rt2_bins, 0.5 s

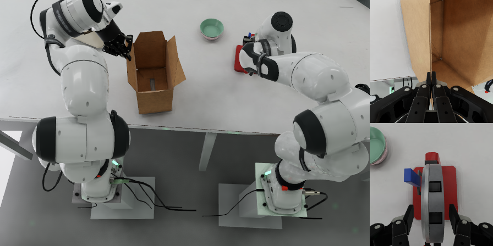R 510 -247 144, 44 3 -90, -11 -99 -9, 56. L 344 269 244, -13 -39 -91, 14 -92 37, 4. Camera -313 19 1129, 41 2 -91, 6 -100 1

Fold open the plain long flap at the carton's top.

0 129 127 129 127 127 127 94 128 132 126 106 124 128 254
